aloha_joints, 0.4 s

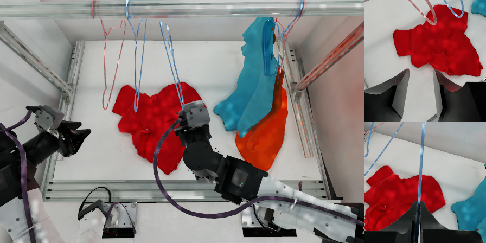R joints 66 83 80 -16 49 8, 277 16 352, 95 26 -20, 28 -96 8, 4. L joints 34 59 72 -60 58 41, 251 318 323, 77 -51 -39, -55 -83 0, 36. Camera 58 37 900, 35 -2 -94, -1 -100 1
[0.587, 1.031, 1.256, -1.044, 1.015, 0.718, 0.39, 1.154, 1.448, 1.399, -0.274, 0.860, 0.144, 0.04]

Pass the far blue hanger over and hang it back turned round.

[0.526, 1.064, 1.318, -1.218, 1.142, 0.906, 0.40, 0.977, 1.151, 1.209, -0.445, 0.422, -0.009, 0.00]
